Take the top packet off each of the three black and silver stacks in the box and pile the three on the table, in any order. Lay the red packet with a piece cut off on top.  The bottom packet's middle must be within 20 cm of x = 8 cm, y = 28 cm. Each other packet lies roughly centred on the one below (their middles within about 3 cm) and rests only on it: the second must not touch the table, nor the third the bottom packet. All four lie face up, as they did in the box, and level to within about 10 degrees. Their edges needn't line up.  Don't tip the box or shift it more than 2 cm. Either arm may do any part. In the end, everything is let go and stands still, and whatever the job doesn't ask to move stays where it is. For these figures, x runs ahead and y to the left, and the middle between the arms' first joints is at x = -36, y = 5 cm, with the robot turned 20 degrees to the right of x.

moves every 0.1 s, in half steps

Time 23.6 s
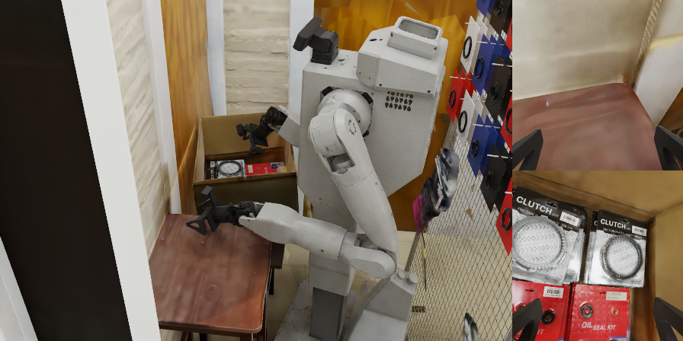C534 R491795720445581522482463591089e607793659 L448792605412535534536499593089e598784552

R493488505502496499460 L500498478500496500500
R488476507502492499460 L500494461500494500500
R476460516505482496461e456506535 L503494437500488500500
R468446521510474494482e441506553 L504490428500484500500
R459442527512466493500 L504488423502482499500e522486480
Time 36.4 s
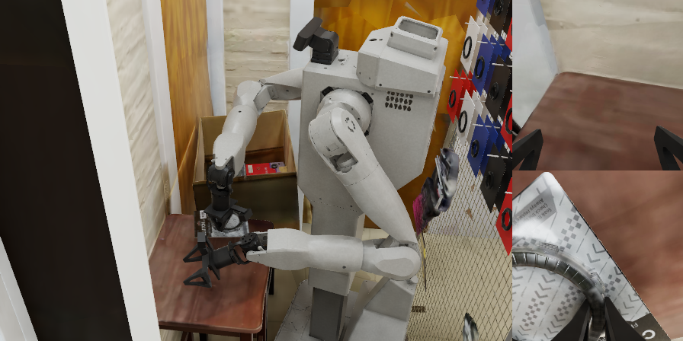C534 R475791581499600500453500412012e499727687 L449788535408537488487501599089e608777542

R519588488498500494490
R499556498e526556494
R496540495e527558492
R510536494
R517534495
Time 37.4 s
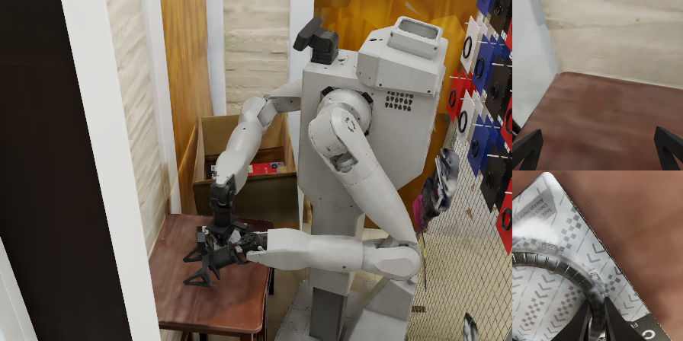C534 R475803580499600499453499412012e505741685 L449788535408537488487501599089e608777542

R508506499
R508504499
R506502498
hold
R502506499
R503512497502498499490
R503516497
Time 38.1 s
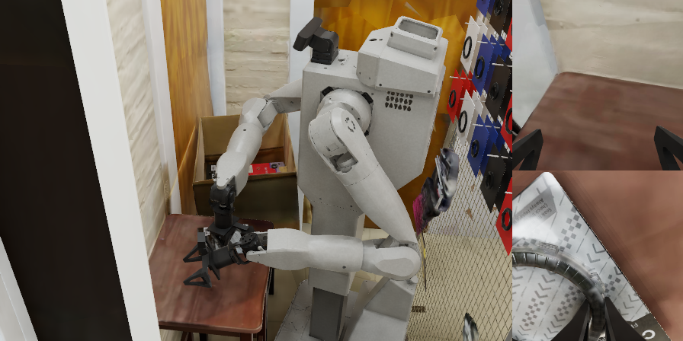C534 R476806581500600500453500412012e506742685 L449788535408537488487501599089e608777542

R500514496e516528492
R502510495e520532490
R506512493
R506514498
R501510497
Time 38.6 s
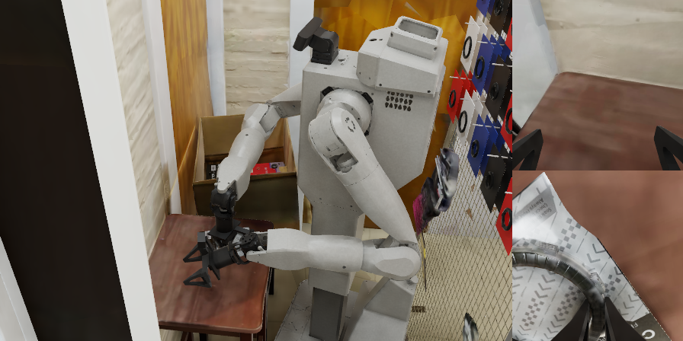C534 R477809580501600500453501412012e509746684 L449788535408537488487501599089e608777542

R499510498
R497512499e515522494
R494512500e517524493
R500518500
R502518499
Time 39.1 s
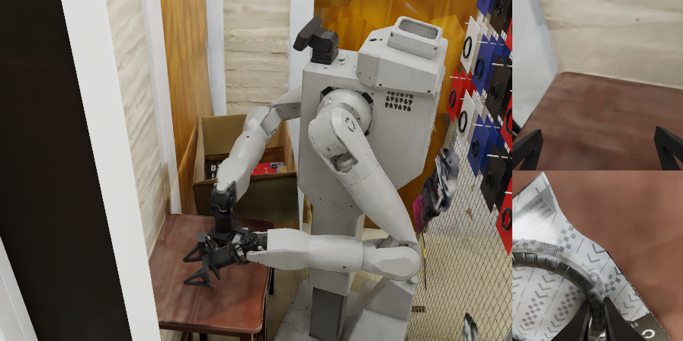C534 R476809580501600500454500411012e510749683 L449788535408537488487501599089e608777542

R500500500
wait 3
R498502501500500500525
R498502501500500500525
R500496500500500500520
R502494499
R500474500
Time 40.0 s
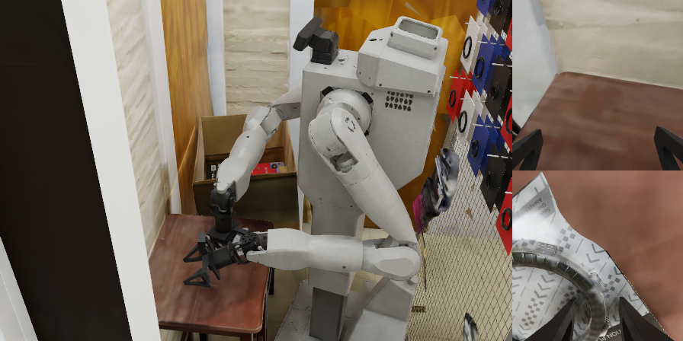C534 R476809580501600500454500411035e510748683 L449788535408537488487501599089e608777542

R502454499
R500424500
R495402504
R494390524
R495388543
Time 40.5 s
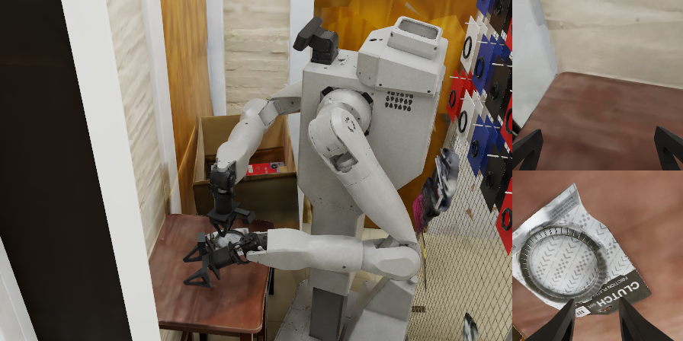C534 R477788582502600499454500411035e506741687 L449788535408537488487501599089e608777542

R494410578501496502500e476420580
R493434602e485416605
R489458631503496501500e504426625
R486474645503496501500
R488490644503496501500e538452629
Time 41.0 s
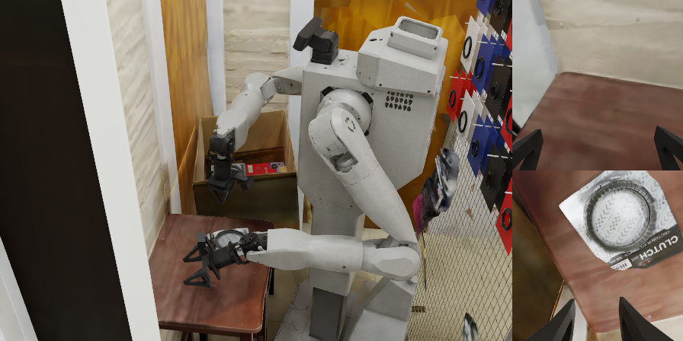C534 R475775606500600499457500410035e506726710 L449788535408537488487501599089e608777542

R498500643502496499500e548454627
R500500646502494499500e558456625
R492494649e568458624
R492494654500496500500e577462620
R495496657500496500500e587468616
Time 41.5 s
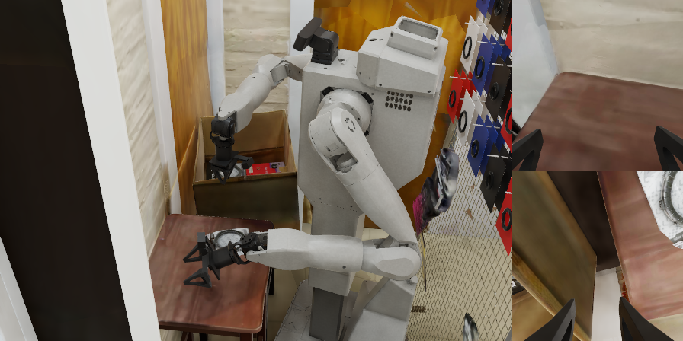C534 R474775636500600500461500408035e519719735 L449788535408537488487501599089e608777542

R498500660500496500500e595472611
R500500663500496500500e602474606
R501500665500496500500e607476597
R499500668500496500500e611478590
R497514667500496500500e611488579
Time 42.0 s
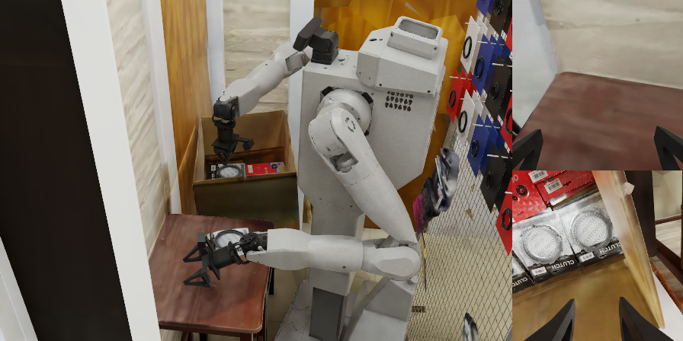C534 R474776666501600499465500406035e538715754 L449788535408537488487501599089e608777542

R497530662502496499500e608498567
R497566639502496499500e590522544
R499598608e572542523
R509626557500498494500
R510630513498494494500
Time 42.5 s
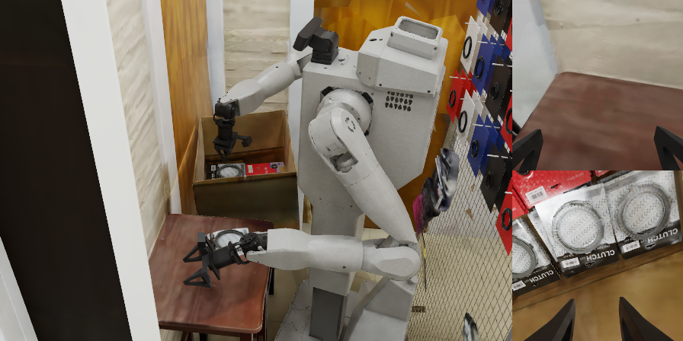C534 R471795693499600501468500405035e555721761 L449788535408537488487501599089e608777542

R504628494499494496500e510580470
R500626489e508586465
R501630487e506584461
R506634487e504576462
R513614484498498494500
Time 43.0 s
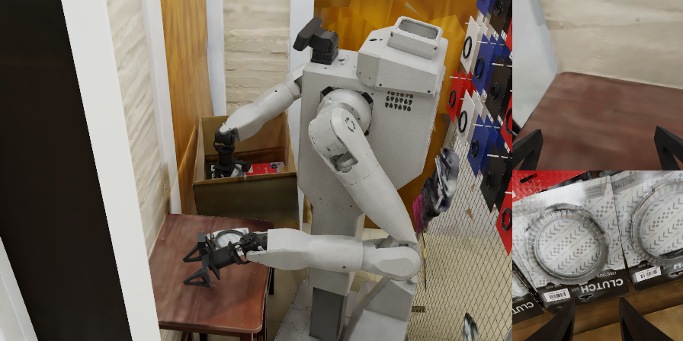C534 R471824693500600501469501405035e556737754 L449788535408537488487501599089e608777542

R507586484
R496558491
R491540495
R496528495
R500520494e504520488
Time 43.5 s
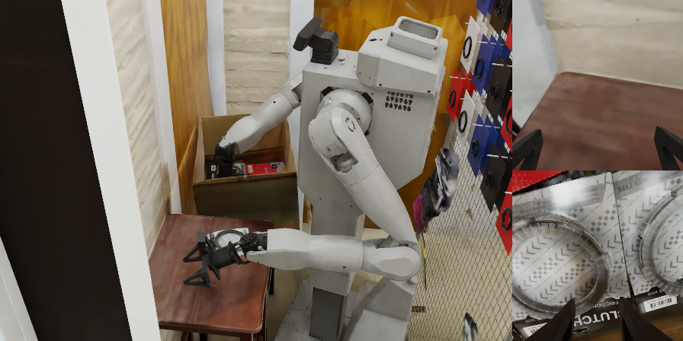C534 R470836693500600500470500405035e555743750 L449788535408537488487501599089e608777542

R502512493e505518490
R507510491
R503504492
R500500494
R500500496
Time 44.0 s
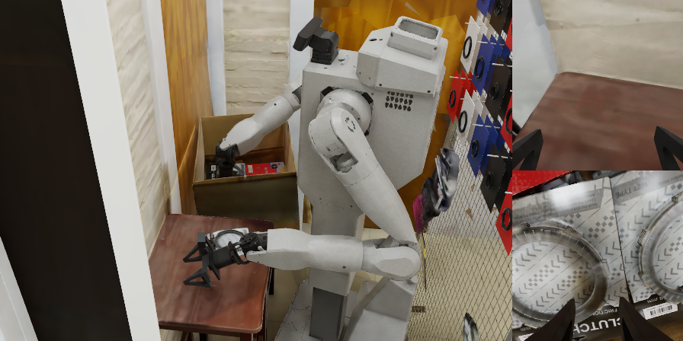C534 R471837692500600500470500405035e556745749 L449788535408537488487501599089e608777542

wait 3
R500506496
R502512493500498500500
R502514493
R505516491
R506518493
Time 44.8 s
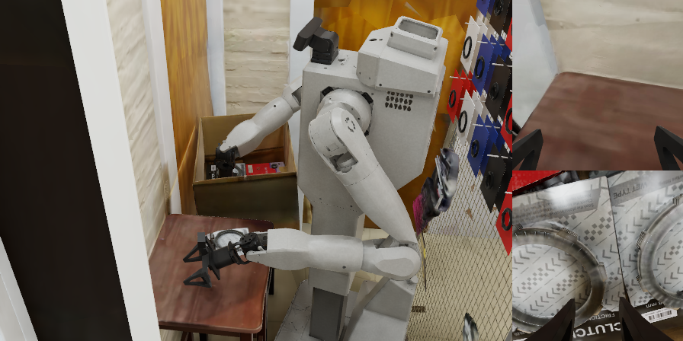C534 R471839691500600500471500404035e556746748 L449788535408537488487501599089e608777542

R504518499
R502518499
R502516499
R503514497
R502512495
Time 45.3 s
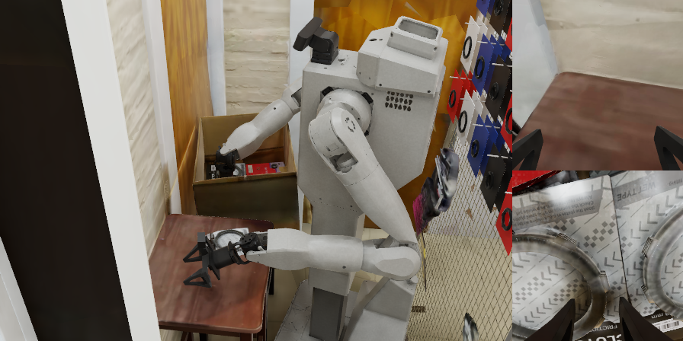C534 R471843691500600500471500404035e556747748 L449788535408537488487501599089e608777542

R501514497
R501514497
R501514497
R503512497
R503512497
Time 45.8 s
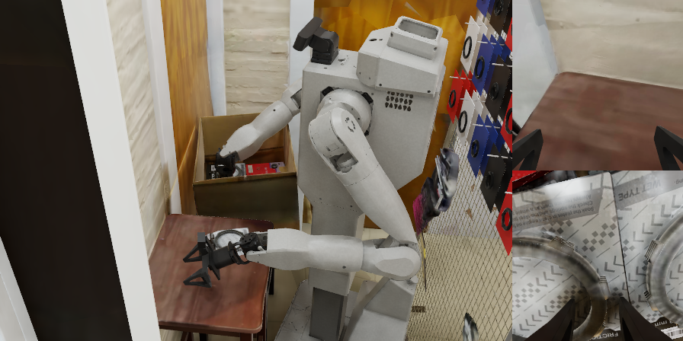C534 R471845692500600500471500404035e555748747 L449788535408537488487501599089e608777542

R500500500
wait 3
R500500500
R500498500
R500498500500500500465
R500498500500500500465
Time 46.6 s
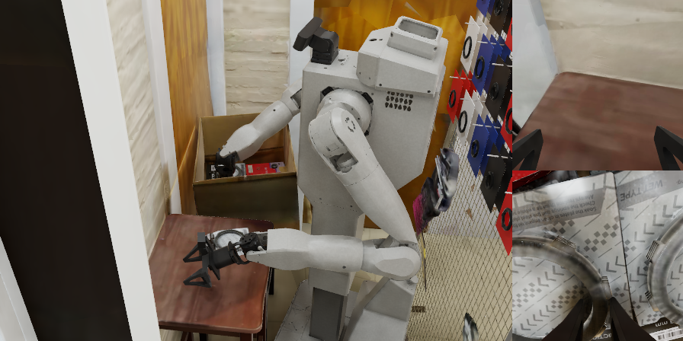C534 R471845692500600501471501404017e555748747 L449788535408537488487501599089e608777542

R501500497500500500480
R502500499500500500487
R500500500500500500487
R500500500500500500487
R497496499500492500490
R496492500500484500490
R495490498500480500490
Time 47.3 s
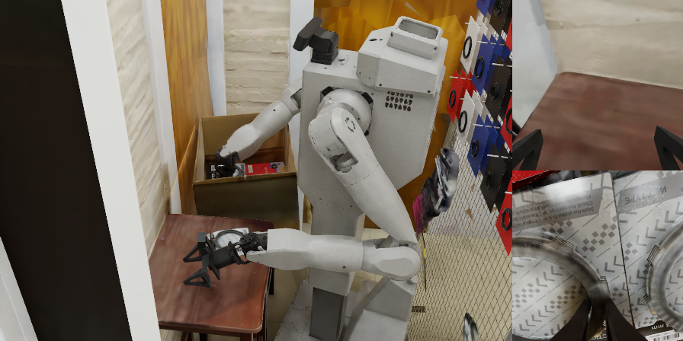C534 R471845691501600500477500403014e555747747 L449788535408537488487501599089e608777542

R493486498500480500490
R494466500501488502490
R496448501
R506434500
R517432510
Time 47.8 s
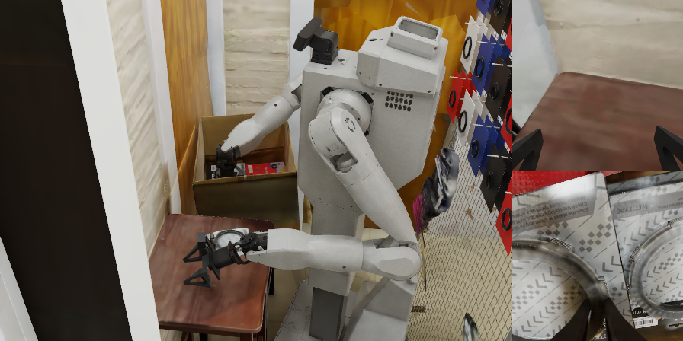C534 R473836689501600500486500401013e555744750 L449788535408537488487501599089e608777542

R513458510
R504484509
R497496508
R496496501
R496496500
R496496500
R496498501
R496498501
R496496500
R496496500
R496496500
R496498501
R496496501
R496496500
R496498501
R496496501
R496496500
R496496501
R496498501
R496496500
R496496500
R496496500
R496496500
R496498501
R497498499
R500476496
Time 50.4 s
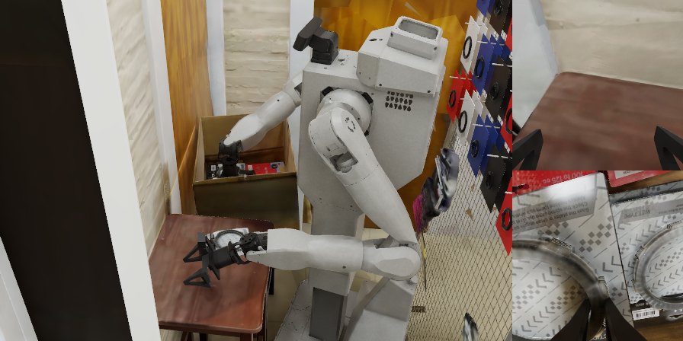C534 R475832691501600501485501401013e558741753 L449788535408537488487501599089e608777542

R502456495
R505426490
R505408496
R506390498
R508382493
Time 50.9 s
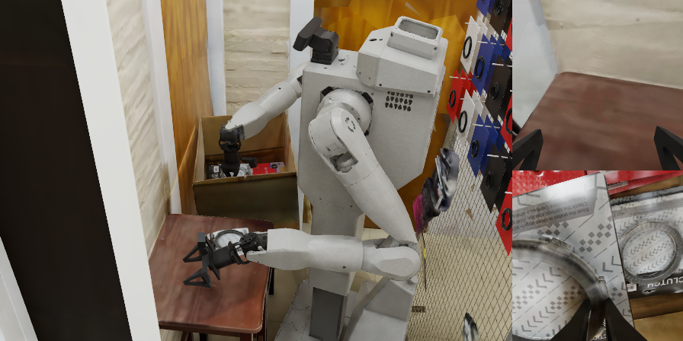C534 R477812687501600500485501401013e557734757 L449788535408537488487501599089e608777542

R508376488
R508376488499502503490
R508378477
R509382468
R507398441
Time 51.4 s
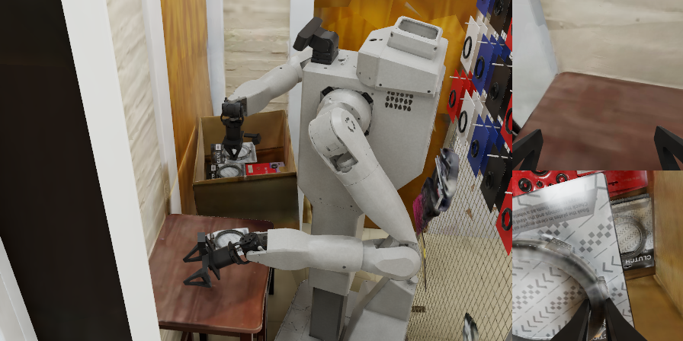C534 R480782682501600500483501402013e554723760 L449788535408537488487501599089e608777542

R503412419
R499442389e408462463
R500462373498498501490e397464450
R494476371
R490484364
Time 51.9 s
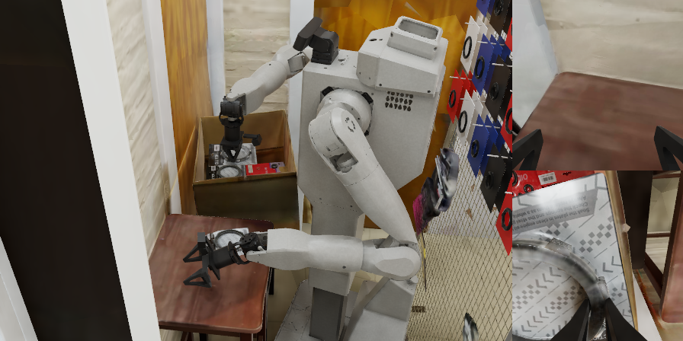C534 R480771656500600500482500402013e535717751 L449788535408537488487501599089e608777542

R494496360e397494414
R496502360e398488405
R494498358e400488398
R491494351498500501490e403494385
R493496346e408496375
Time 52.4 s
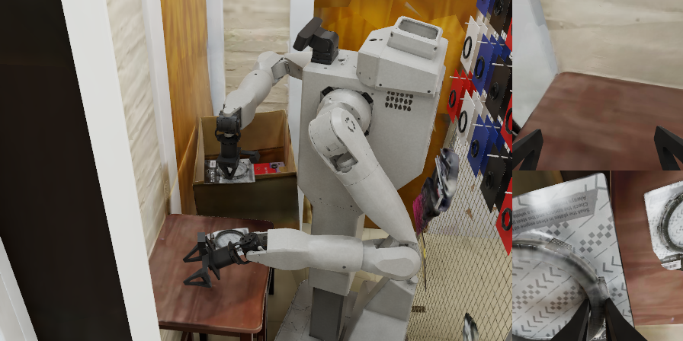C534 R479771628501600500481500402013e515716731 L449788535408537488487501599089e608777542

R495500341e413498367
R498500335e418496358
R498498331e424496350
R496510327500500500490e433502341
R498522325e444510335
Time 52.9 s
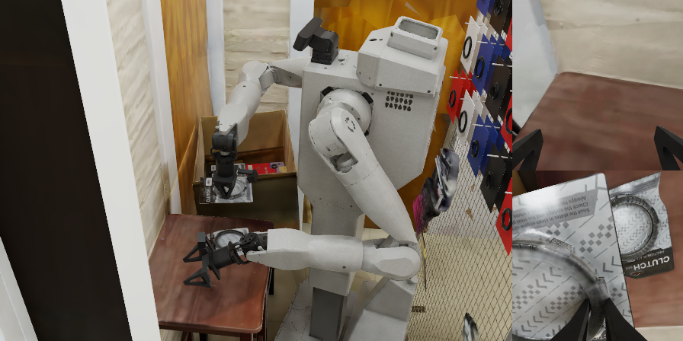C534 R477772601500600500481500402013e502717707 L449788535408537488487501599089e608777542

R499560339e463534347
R503592355e481558359
R506616395e503580393
R513630435e522592431
R517608472
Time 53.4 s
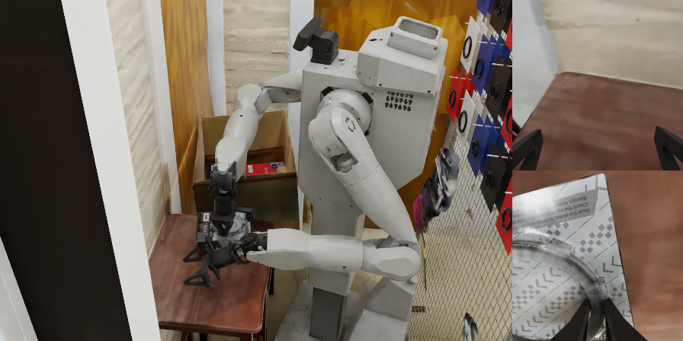C534 R477793578500600500482500402013e499729685 L449788535408537488487501599089e608777542

R507584497
R494552500e528558493
R493538498e532562494
R509536494
R514536499
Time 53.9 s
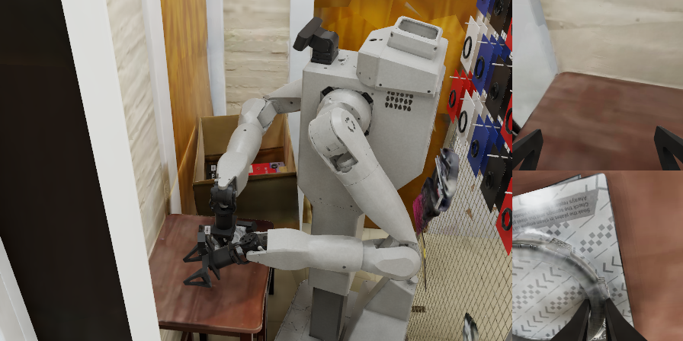C534 R477804577500600500481500402013e505740683 L449788535408537488487501599089e608777542

R507518502
R500500500
R500500500
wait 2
R499500503500500500524
R498500501500500500524
R498496501500500500519e513520499
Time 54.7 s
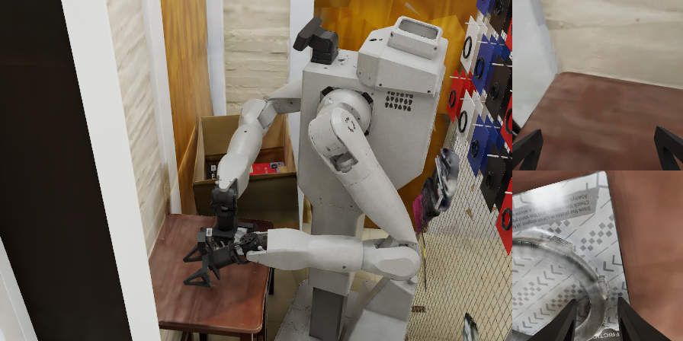C534 R477805578500600500481500402034e505741683 L449788535408537488487501599089e608777542

R500494500e514524499
R506480498
R512468504
R506436510
R497410514
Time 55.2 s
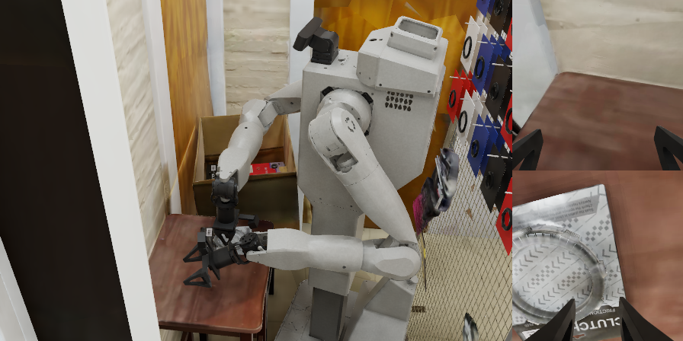C534 R479794578501600500482500402035e505740684 L449788535408537488487501599089e608777542

R491400542
R495406569
R495436603e491428602
R491462624e501424622
R489482642e519434635
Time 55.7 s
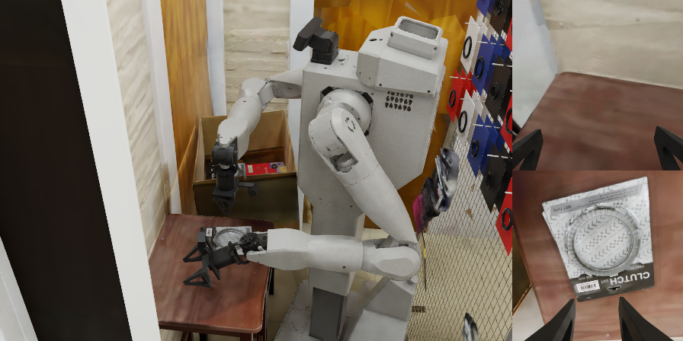C534 R478776595501600499482499402035e503727701 L449788535408537488487501599089e608777542

R488490651e537452638
R491500652e552462637
R496504654e564468634
R498506658e574472632
R499504662e584472630
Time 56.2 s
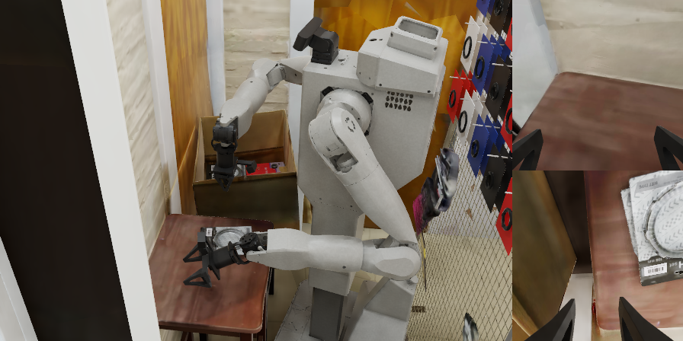C534 R476775625500600499482500402035e513720727 L449788535408537488487501599089e608777542

R497502667e593474627
R498502670e602476623
R500504674e611480618
R499504679e619482610
R499520679e623492600
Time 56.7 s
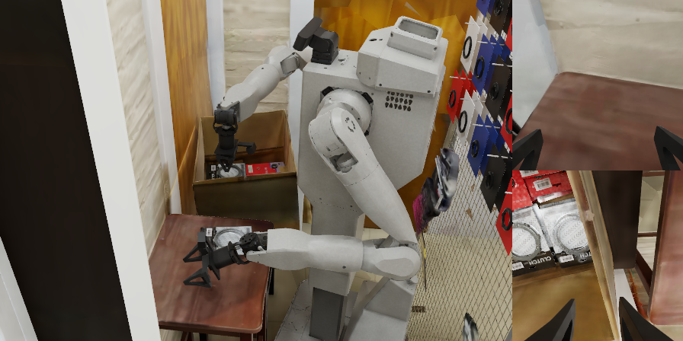C534 R475775655501600500482500402035e531716748 L449788535408537488487501599089e608777542

R499534677e623502589
R500576648e608530563
R505614616e591556535
R514644563502506493500
R516644509497502493500
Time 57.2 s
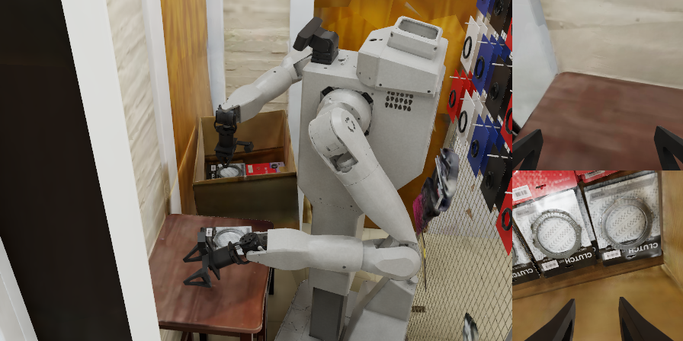C534 R473796682499600501479501402035e550724758 L449788535408537488487501599089e608777542

R510634481496498495500
R504632488e515592462
R502624495e521592460
R508630493e520586458
R513628490e515572462
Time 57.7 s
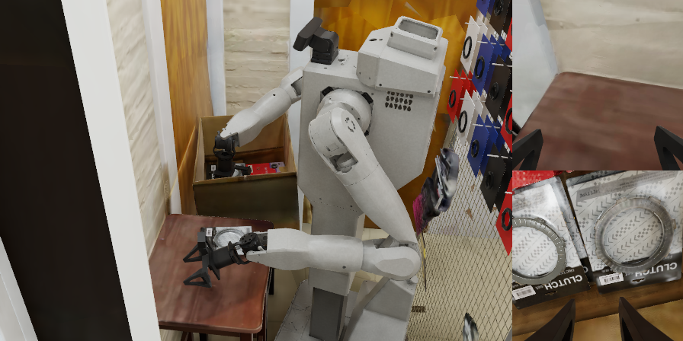C534 R471823681498600501480500402035e551740750 L449788535408537488487501599089e608777542

R521610487499498492500
R513572489
R500546494
R497528499
R504526499
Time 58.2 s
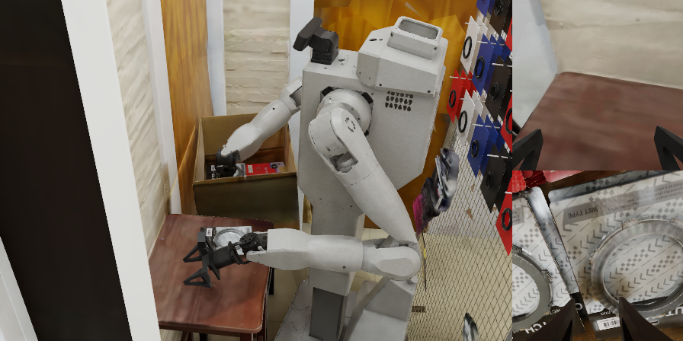C534 R472837680500600500481500402035e552747746 L449788535408537488487501599089e608777542

R506516498e508516493
R507510497e509514494
R509510496
R507508497
R506506498
R504506499
R504506499
R506504498
R506504498
R506504498
R504504500
R506504498
R506504498
R504504499
R506504498
R506504498
R506504498
R506504498
R504504499
R504504500
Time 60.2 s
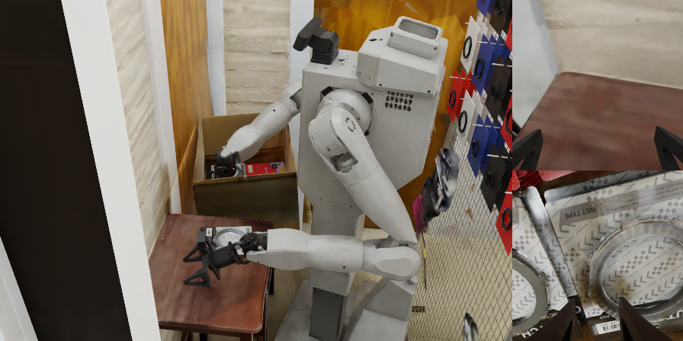C534 R472839679500600500481500402035e553749745 L449788535408537488487501599089e608777542

R504504499
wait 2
R504508500
R508512499
R511516500
R511516500
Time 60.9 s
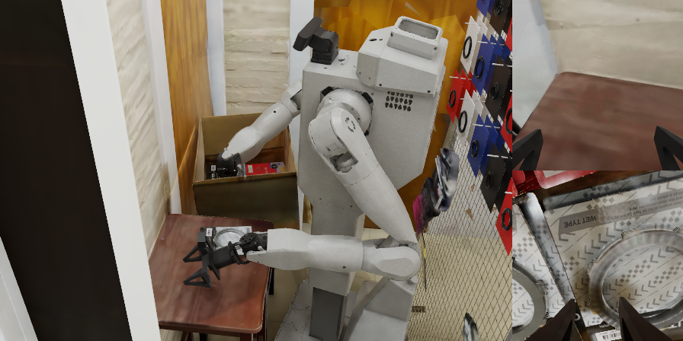C534 R474841679501600500481500402035e553750744 L449788535408537488487501599089e608777542

R507512502
R503512501
R499514503
R499516503
R502510499
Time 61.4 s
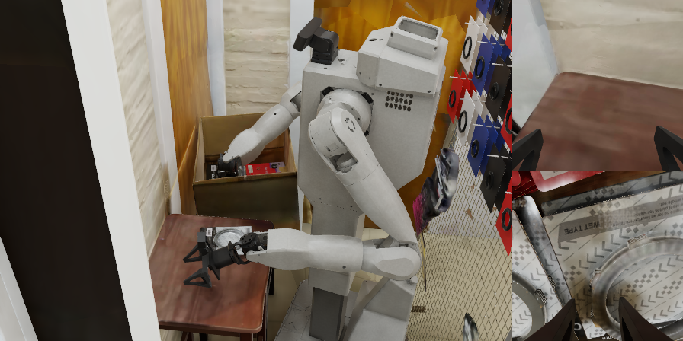C534 R474844680501600500481500402035e554751744 L449788535408537488487501599089e608777542

R501508497
R499510498
R499512498
R502512499
R502512499
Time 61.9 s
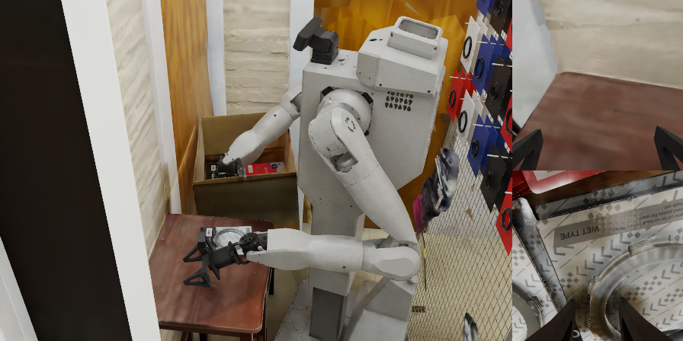C534 R474846679501600500481500402035e553751743 L449788535408537488487501599089e608777542

R500512500
R500514500
R500500500
R500500500
hold
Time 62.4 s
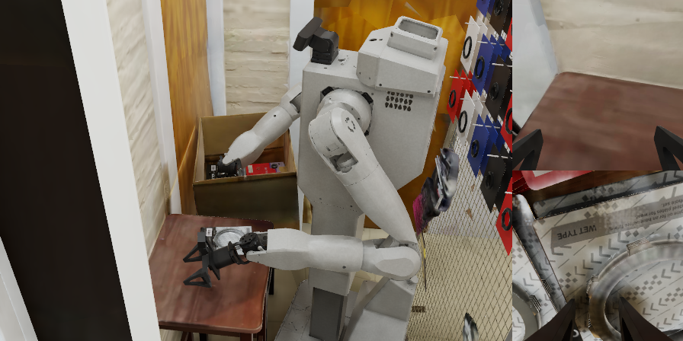C534 R474846679501600500482500402035e553752743 L449788535408537488487501599089e608777542

hold
R501500502
R500498500
R500500500500500500465
R501500502500500500465
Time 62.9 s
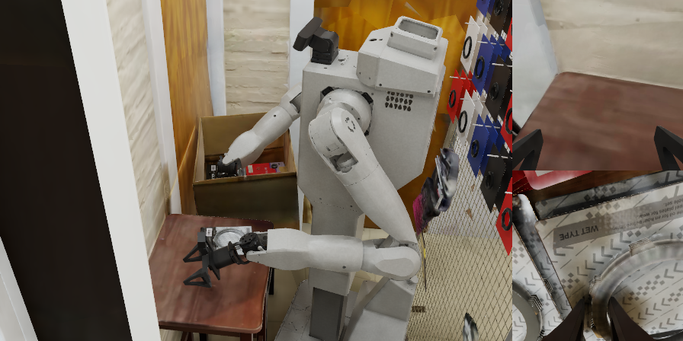C534 R474846679500600500482500402017e553752743 L449788535408537488487501599089e608777542

R499500498498500501480
R501500502500500500488
R501500502500500500488
R501500502500500500488
R501484502
R501472502
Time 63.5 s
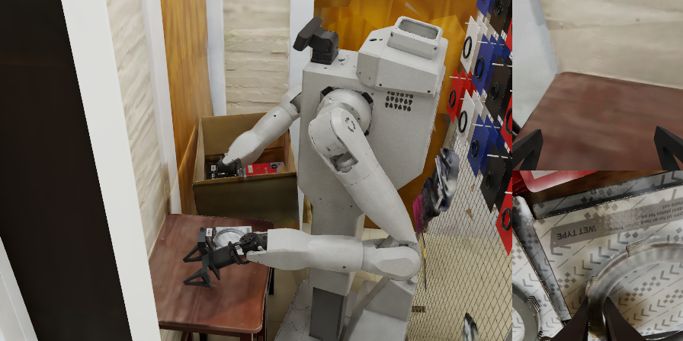C534 R475846679501600500482501402013e553751743 L449788535408537488487501599089e608777542

R503460503
R501454514
R501458523
R499468530
R505480530
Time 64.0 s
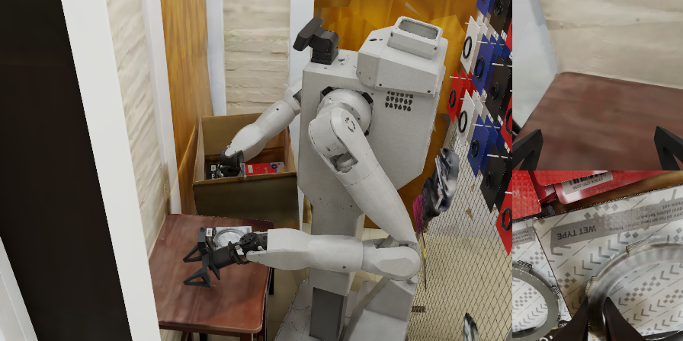C534 R477839682501600500482500402013e556748747 L449788535408537488487501599089e608777542

R506484521
R504484516
R501484513
R499484513
R500484515
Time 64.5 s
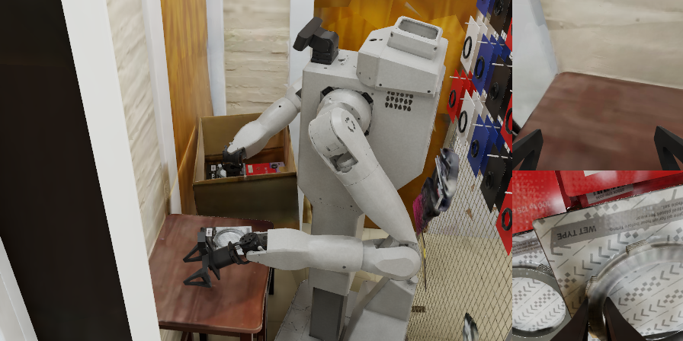C534 R479838685502600500482501402013e559746750 L449788535408537488487501599089e608777542

R499484513
R497486508
R494490502
R494490500
R494490500
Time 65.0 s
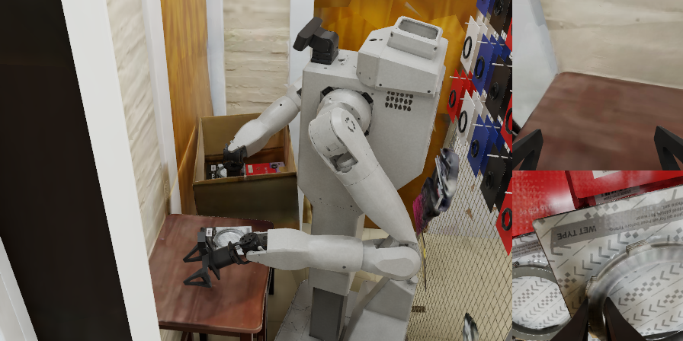C534 R479836687501600500482500402013e560745751 L449788535408537488487501599089e608777542

R494492500
R497496503
hold
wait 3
R501478502
R502456506
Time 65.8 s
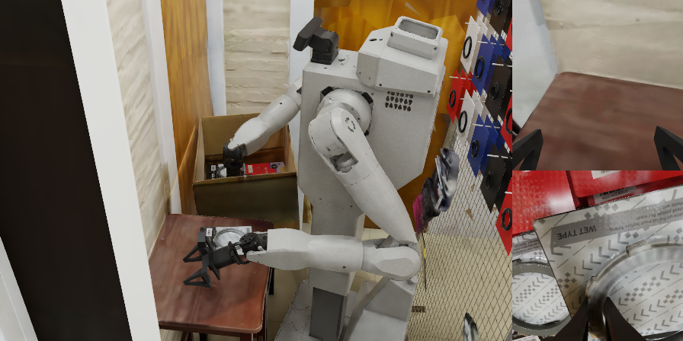C534 R480833687502600499482500402013e560744752 L449788535408537488487501599089e608777542

R500426515
R496408523
R498390527
R499380526
R501374525
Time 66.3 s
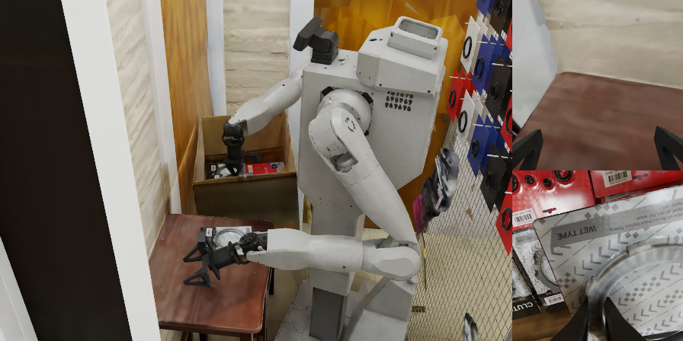C534 R481808691502600499482500402013e562733759 L449788535408537488487501599089e608777542

R499374526
R501376525
R502376523
R502384488
R499392460
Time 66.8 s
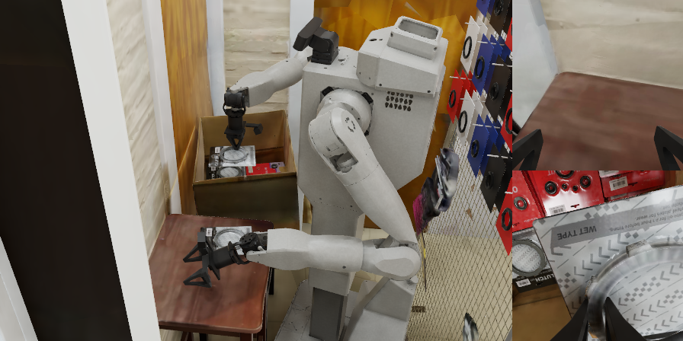C534 R482778694502600500481501402013e562720765 L449788535408537488487501599089e608777542

R498432413
R497466379e408480468
R500492363e394488454
R503498361
R493490363
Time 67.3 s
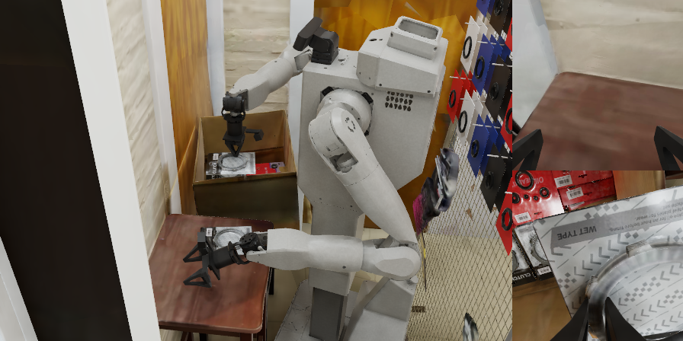C534 R482772666502600500480500402013e543717756 L449788535408537488487501599089e608777542

R498494363e393498426
R500500363e392492418
R497498361e393492409
R496496358e398500398
R500498352e400502387
